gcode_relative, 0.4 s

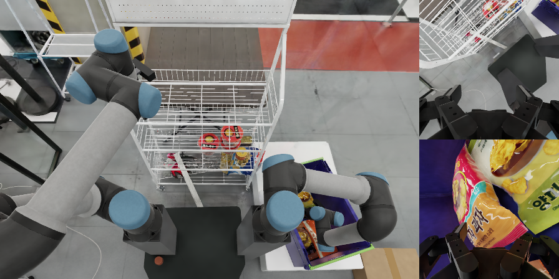R 198 -562 -587, 35 53 -77, -40 -66 -64, 71. L 321 251 303, -2 0 -100, -66 -75 1, 85. Camera -198 6 1024, 49 -1 -87, 1 -100 2

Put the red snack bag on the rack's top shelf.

T1 G91 G1 X-1.3 Y-1.3 Z14.8 A1.7 B-0.9 C0.0 S59.0
